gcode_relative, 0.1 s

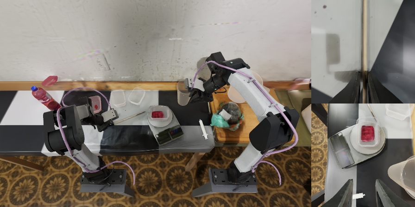R 307 -113 238, -1 57 -82, 100 0 -2, 28. L 285 313 16, 22 -44 -87, -90 -43 -1, 9. Camera -120 44 883, 53 2 -85, 0 -100 -2

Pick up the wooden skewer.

T1 G91 G1 X0.0 Y0.0 Z0.0 A0.0 B0.0 C0.0 S26.9
T2 G91 G1 X-0.4 Y-0.2 Z0.0 A0.0 B0.0 C0.0 S0.0
